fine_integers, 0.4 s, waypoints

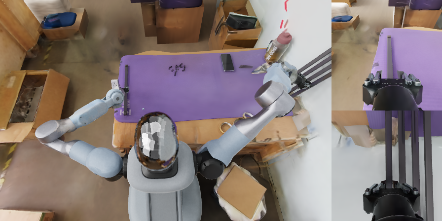R 426 -884 260, 0 -90 -43, 100 0 0, 21. L 596 256 74, 71 3 -70, 5 -100 0, 46. Camera -147 -27 1111, 46 -1 -89, -4 -100 -1
42641,-88411,25968,15260,15264,-9699,2131,59559,25559,7357,-28812,-714,-12087,4572

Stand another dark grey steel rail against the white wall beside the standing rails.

42684,-88534,25665,15201,15253,-9752,0,59563,25556,7365,-28816,-707,-12076,4616
